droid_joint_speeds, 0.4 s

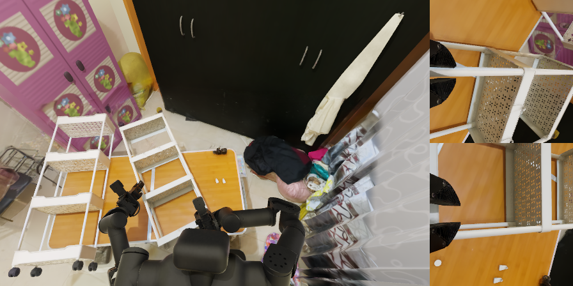R joints -54 -32 89 -132 -109 20 -86, 287 38 247, 46 22 -86, 44 -90 1, 23. L joints 7 15 29 -112 60 59 23, 463 413 187, 74 5 -67, 41 -82 39, 14. Camera 26 -34 1446, 50 0 -87, 1 -100 0

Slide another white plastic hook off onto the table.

[-0.11, 0.05, 0.17, -0.05, -0.05, -0.16, -0.05, 0.78, 0.00, 0.00, 0.00, 0.00, 0.00, 0.00, 0.00, 1.00]
